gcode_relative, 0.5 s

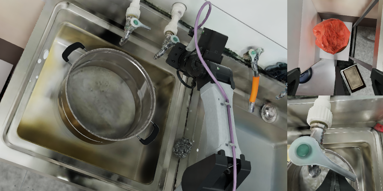R 502 -277 368, 60 -2 -80, -10 -99 -5, 0. L 273 355 461, 46 0 -89, 2 -100 1, 90. Camera -71 186 1207, 41 -38 -83, 16 -87 47

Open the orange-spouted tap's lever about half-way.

T1 G91 G1 X-6.2 Y-21.6 Z6.4 A-0.3 B-0.7 C-0.2 S0.1
